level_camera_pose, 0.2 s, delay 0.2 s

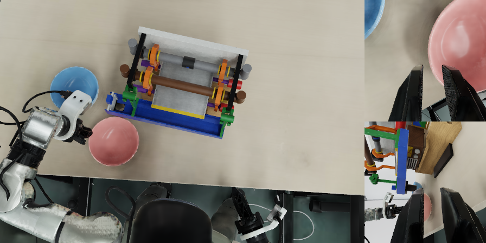R 127 838 48, -35 12 93, 24 97 -3, 17. L -244 853 203, 28 95 12, 85 -18 -50, 20. Camera 940, 0 97 26, 100 0 0
R532710262465512593524597497017 L439713301528595512585482450020

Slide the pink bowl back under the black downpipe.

L439713301528595515586482451019
